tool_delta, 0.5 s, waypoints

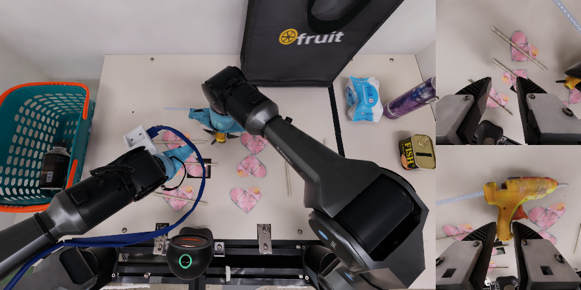R 6 539 193, -2 100 4, 97 3 -22, 32. L -133 524 91, -8 97 22, 82 -6 56, 49. Camera 585, -1 96 28, 100 1 0

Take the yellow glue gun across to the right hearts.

R501501518496497500468 L501501500500500500501
